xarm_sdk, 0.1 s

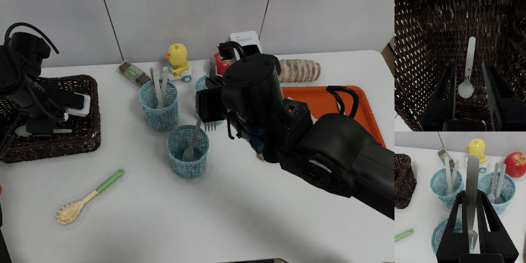R 349 -57 270, 86 30 -42, 26 -95 -16, 10. L 412 289 88, 23 2 -97, -97 5 -23, 26. Camera 30 -2 661, 49 -4 -87, -8 -100 0
right.set_servo_cartesian([349.3, -56.8, 269.7, -159.4, -63.5, -3.2])
right.set_gripper_position(91)
left.set_servo_cartesian([412.3, 289.0, 88.4, -166.9, 1.7, -92.8])
left.set_gripper_position(237)

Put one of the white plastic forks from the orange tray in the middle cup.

right.set_servo_cartesian([330.5, -11.9, 274.9, -165.2, -71.2, 9.0])
right.set_gripper_position(0)
left.set_servo_cartesian([425.0, 315.6, 58.5, -174.0, 0.1, -95.5])
left.set_gripper_position(245)
